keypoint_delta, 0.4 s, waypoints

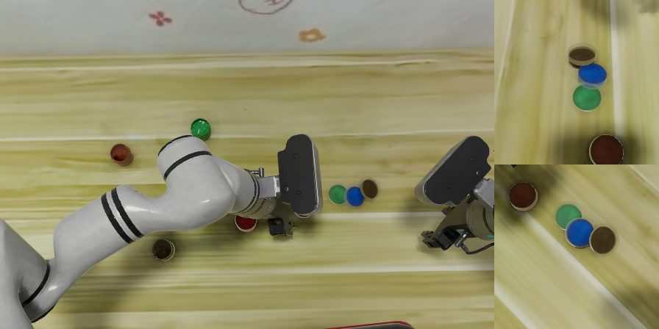R 297 782 92, -6 100 6, 69 0 72, 46. L 66 815 121, 39 92 2, 6 0 -100, 45. Camera 863, 0 97 23, 100 0 0

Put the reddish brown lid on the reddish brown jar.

R500500500497500497503500503 L516516506531487505522487513
